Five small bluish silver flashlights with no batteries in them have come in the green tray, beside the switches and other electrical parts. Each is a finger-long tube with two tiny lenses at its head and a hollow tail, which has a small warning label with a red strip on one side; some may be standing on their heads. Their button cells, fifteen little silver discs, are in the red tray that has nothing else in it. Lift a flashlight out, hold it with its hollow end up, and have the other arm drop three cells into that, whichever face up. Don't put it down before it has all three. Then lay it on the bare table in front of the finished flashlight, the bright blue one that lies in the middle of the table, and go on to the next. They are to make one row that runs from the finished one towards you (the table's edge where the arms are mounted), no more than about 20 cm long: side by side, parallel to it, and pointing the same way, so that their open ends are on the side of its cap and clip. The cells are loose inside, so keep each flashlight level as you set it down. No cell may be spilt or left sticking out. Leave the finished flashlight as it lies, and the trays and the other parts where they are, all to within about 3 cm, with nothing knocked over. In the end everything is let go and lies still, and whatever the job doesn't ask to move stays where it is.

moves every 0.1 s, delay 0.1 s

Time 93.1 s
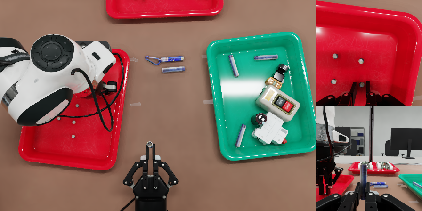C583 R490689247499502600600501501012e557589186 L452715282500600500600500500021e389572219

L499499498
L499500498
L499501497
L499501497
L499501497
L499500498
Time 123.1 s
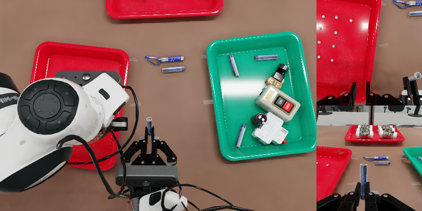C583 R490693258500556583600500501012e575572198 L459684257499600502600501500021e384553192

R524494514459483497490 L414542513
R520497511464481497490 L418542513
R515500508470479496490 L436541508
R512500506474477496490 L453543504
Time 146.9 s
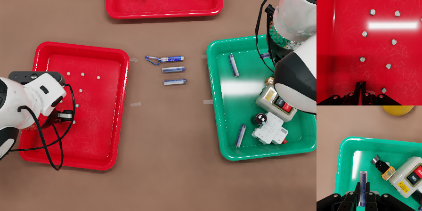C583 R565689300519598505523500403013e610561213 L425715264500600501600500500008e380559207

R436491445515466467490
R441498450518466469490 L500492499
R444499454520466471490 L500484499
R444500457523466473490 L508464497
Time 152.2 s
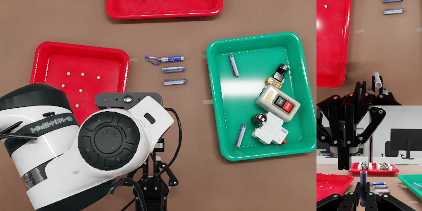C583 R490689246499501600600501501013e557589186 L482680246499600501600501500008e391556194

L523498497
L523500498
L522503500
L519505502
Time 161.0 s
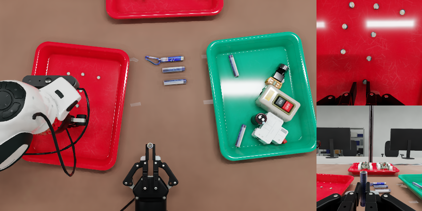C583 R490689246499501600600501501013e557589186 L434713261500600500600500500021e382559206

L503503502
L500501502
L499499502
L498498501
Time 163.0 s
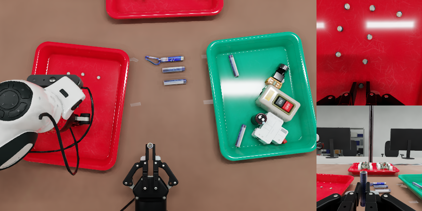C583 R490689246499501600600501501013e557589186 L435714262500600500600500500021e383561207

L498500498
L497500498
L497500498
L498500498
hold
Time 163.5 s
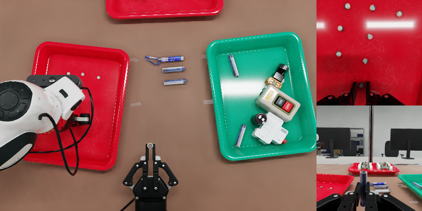C583 R490689246499501600600501501013e557589186 L435714262500600500600500500021e383560207

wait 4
L500502500
L500503500
L500503500
L500503501
L501503501
L501503501
L501503501
L501503501
L501503501
L501503501
L501503501
L501503501
L501503501
L501503501
L502502501
L502502501
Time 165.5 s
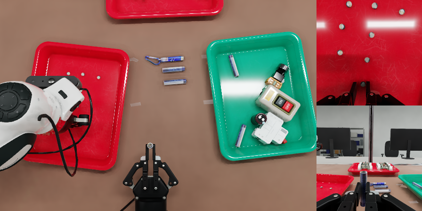C583 R490689246499501600600501501013e557589186 L434715261500600500600500500021e383560207

L502501501
L502500501
L501499501
hold
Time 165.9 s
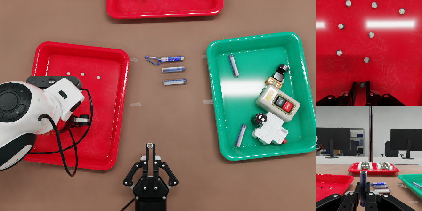C583 R490689246499501600600501501013e557589186 L435715262500600500600500500021e383561208

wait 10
L500500500500500500482
L500499500500500500482
L500499500500500500484
L500499500500500500495
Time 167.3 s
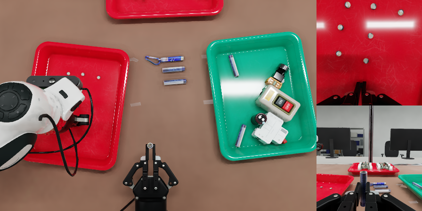C583 R490689246499501600600501501013e557589186 L435715262500600500600500500008e383561207

L500500500500500500495
L500500500500500500495
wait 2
L500490500
L500480499
L510458495
L520438490
L541427481
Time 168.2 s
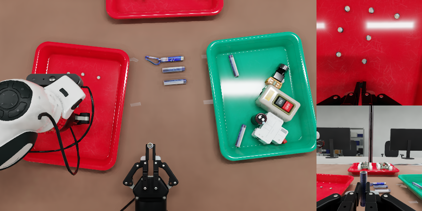C583 R490689246500501600600501500013e557589186 L437711262500600501600500500008e383559205

L556424475
L566429469
L573435467
L575441467
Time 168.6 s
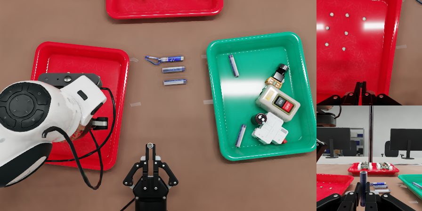C583 R490689246500501600600501500013e557589186 L454690257499600502600501499008e383553193

L576444469
L571460474497499499493
L566475478497499499493
L551500486496499499493
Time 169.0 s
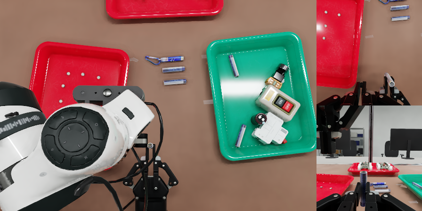C583 R490689246500501600600501500013e557589186 L476672247500600504600500499008e386553188

L538521494496499500493
L525530501497500501493
L517530504
L513522505
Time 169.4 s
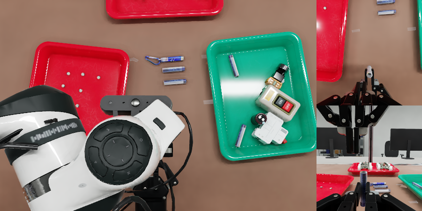C583 R490689246500501600600501500013e557589186 L486674244499600502600501500008e391556192

L511515505
L508509505
L507505504
L506504504
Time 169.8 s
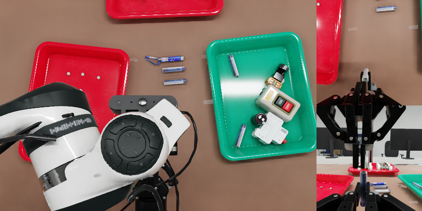C583 R490689246500501600600501500013e557589186 L488679244499600500600501500008e394558196

L505503504
L505503504
L505503504
L505503504
L504503503
L503503502
L502502501
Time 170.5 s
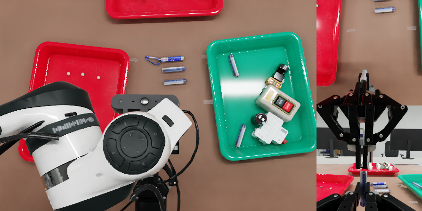C583 R490689246500501600600501500013e557589186 L489680245499600501600501500008e394559197

hold
hold
hold
hold
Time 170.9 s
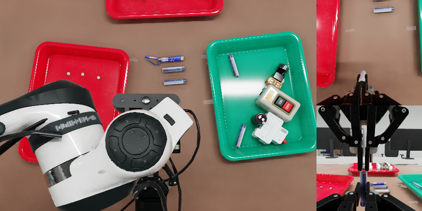C583 R490689246500501600600501500013e557589186 L490680245500600501600500500008e395559197

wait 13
L499499499500500500514
L499499500500500500512
L499499500500500500512
hold
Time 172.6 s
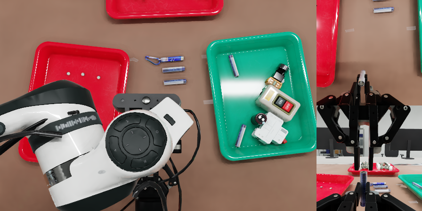C583 R490689246500501600600501500013e557589186 L490680245500600501600500500020e395559197

hold
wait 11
L494493500
L490486500
L473484507
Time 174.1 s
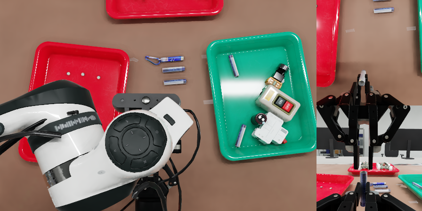C583 R490689246500501600600501500013e557589186 L490679245499600501600501500020e394559197

L457484514
L441502524
L431520531
L429535536498501498500
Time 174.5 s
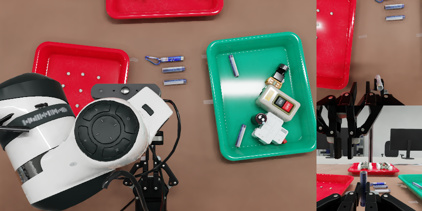C583 R490689246500501600600501500013e557589186 L478677251498600502600502501020e389556194

L431544537498501497500
L435547536498501496500
L438547536498501496500
L447548534498501497500
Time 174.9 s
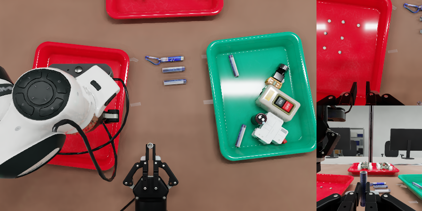C583 R490689246500501600600501500013e557589186 L454688263497600502600503501020e384555196

L454550532499502497500
L471549525499502497500
L483548519499503498500
L495542512500503498500
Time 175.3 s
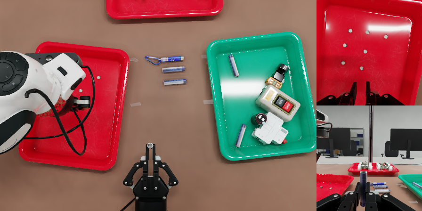C583 R490689246500501600600501500013e557589186 L438700271498600501600502503020e381557202

L502536508500503498500
L506528507500503498500
L506522507500503499500
L506517508
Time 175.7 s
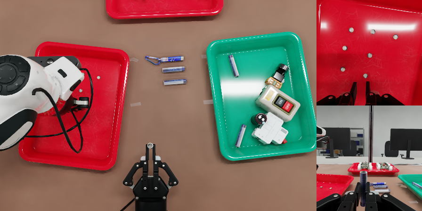C583 R490689246500501600600501500013e557589186 L435710271499600500600501502020e382561208

L507514509
L508513510
L508512510
L508511510
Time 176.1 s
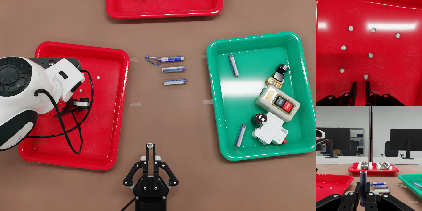C583 R490689246500501600600501500013e557589186 L435711271499600499600501501020e382562210

L508511510
L509510509
L509509509
L508509508
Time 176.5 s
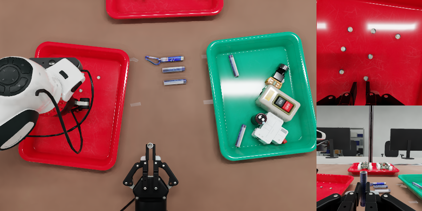C583 R490689246500501600600501500013e557589186 L435712271499600500600501501020e383563211

L506507506
L503504503
hold
L499498500
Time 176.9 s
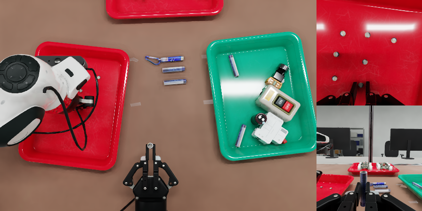C583 R490689246500501600600501500013e557589186 L437715273500600500600500500020e384565213

L498496499
L498497499
L498497499
L498497499
L498497499
L498497499
L498497499
L498497499
L498497498
L498498498
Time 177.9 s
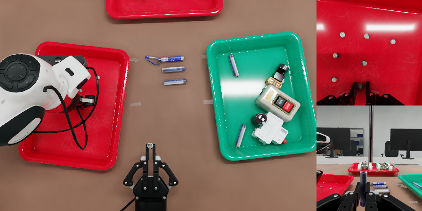C583 R490689246500501600600501500013e557589186 L438715274500600500600500500020e384565213

L497499497
L497500497
L497500496
L498500497
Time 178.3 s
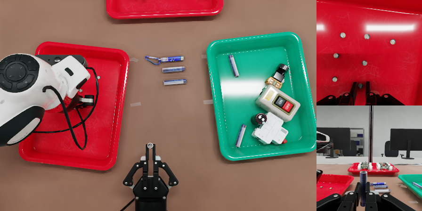C583 R490689246500501600600501500013e557589186 L437714274500600500600500500020e384565213

hold
hold
hold
hold
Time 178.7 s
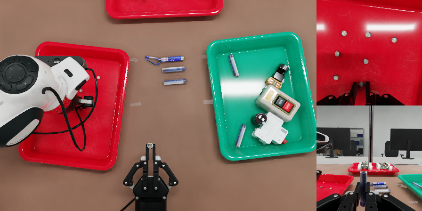C583 R490689246500501600600501500013e557589186 L437714273499600500600501500020e384564212

hold
L500502500
L500503500
L500503500
L501503501
L501503501
L501503501
L501503501
L501503501
L501503501
L501503501
L502503501
L502503501
L502503501
L502503501
L502503501
L502502501
L502501502
L502500502
L501500502
